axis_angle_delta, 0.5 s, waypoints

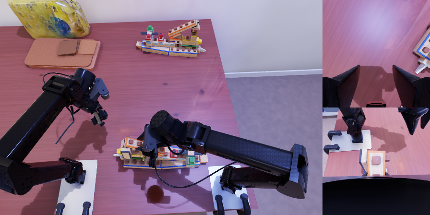R 97 49 179, 1 75 -66, 100 -2 0, 31. L 227 207 156, 14 -22 -96, -83 -55 1, 49. Camera -110 -43 851, 47 2 -88, 4 -100 0

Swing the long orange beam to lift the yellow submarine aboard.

right position: 0.0 0.3 -0.2; rotation: -1.00 0.04 -0.04 2.2; gripper: 0.0
left position: 0.0 0.0 0.0; gripper: 5.0
